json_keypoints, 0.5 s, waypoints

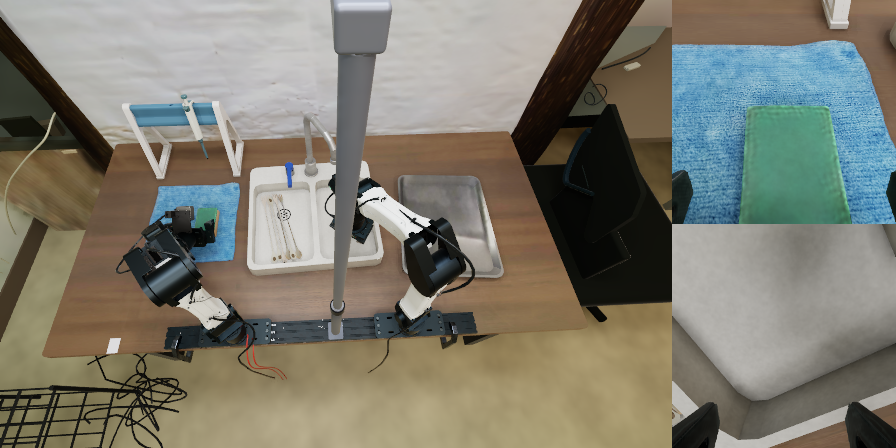R 259 -88 116, 6 9 -99, -51 -85 -10, 64. L 342 393 74, 87 -7 -49, -6 -100 5, 95. Camera -183 -19 999, 48 -3 -88, -5 -100 1
{"right": {"points": [251.5, -98.7, 235.5, 280.3, -52.4, 120.6, 237.2, -124.3, 111.7]}, "left": {"points": [237.2, 401.5, 132.4, 338.4, 335.5, 76.6, 344.9, 450.3, 71.3]}}

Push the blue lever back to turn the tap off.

{"right": {"points": [269.0, -233.0, 240.4, 323.5, -190.3, 126.7, 240.1, -269.1, 115.6]}, "left": {"points": [275.1, 339.7, 238.6, 369.4, 294.2, 169.0, 367.9, 368.8, 158.9]}}
